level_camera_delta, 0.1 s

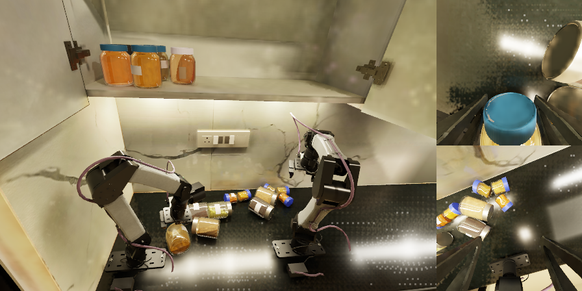R 416 533 727, 6 97 24, 97 0 -22, 89. L -148 696 573, -21 96 17, 92 13 36, 72. Camera 758, 3 47 88, 100 -6 0

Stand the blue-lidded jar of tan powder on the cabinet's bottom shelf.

R500500500500500500501 L509442512507507499459
